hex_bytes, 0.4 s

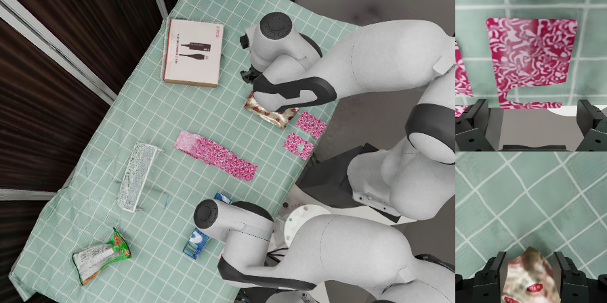R 98 1048 375, -1 100 0, 94 1 35, 39. L 74 1106 -108, 39 89 -24, 53 0 85, 74. Camera 1126, 0 99 14, 100 0 0

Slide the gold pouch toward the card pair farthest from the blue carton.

80A7FE7FE8008008008AE8008048008008008001FE
